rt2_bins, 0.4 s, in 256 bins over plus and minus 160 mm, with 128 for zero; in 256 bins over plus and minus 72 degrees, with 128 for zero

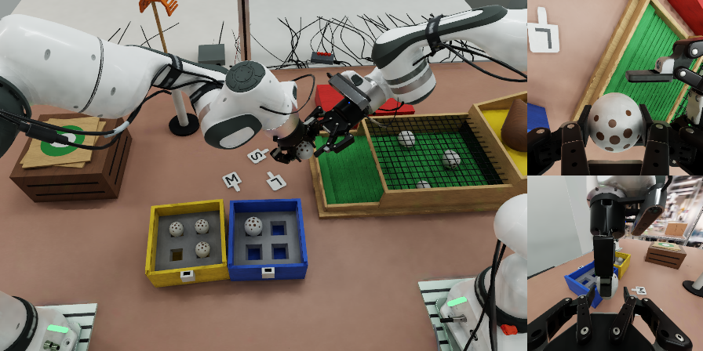R 394 -150 201, -45 80 -40, 87 50 0, 63. L 379 -137 198, 23 -43 -88, 44 -76 48, 49. Camera -195 7 869, 60 -4 -80, -7 -100 0

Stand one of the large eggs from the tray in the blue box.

0 134 119 133 128 128 127 78 66 159 108 153 143 143 115
